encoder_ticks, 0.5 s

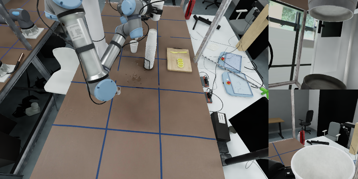R joints 53 -66 127 -44 107 27, 493 -136 556, 55 75 -36, 81 -58 2, 87. L joints -29 -143 -91 -168 -76 153, 501 -140 516, 56 -83 4, 82 55 -14, 70. Camera 409 -1123 1010, -3 57 -82, 100 7 2
2654,1294,3491,1543,3262,2355,87,1722,427,1015,142,1185,3788,70

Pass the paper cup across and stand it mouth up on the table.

2650,1305,3483,1539,3258,2352,88,1722,427,1015,142,1185,3788,69
